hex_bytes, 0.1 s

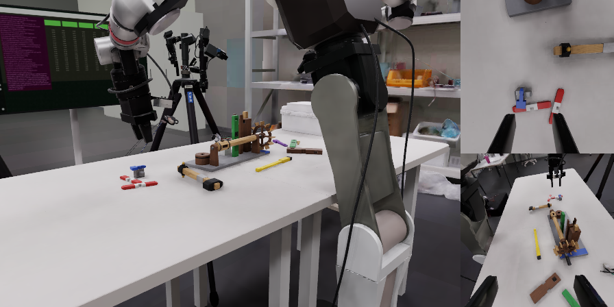R 294 13 1346, -55 53 -64, -67 17 72, 86. L -243 193 996, 14 98 13, 64 1 -77, 40. Camera 316, 0 24 97, 100 0 0

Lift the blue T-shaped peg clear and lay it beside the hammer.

8008008008008008000007A279E8BC7E67718378A7
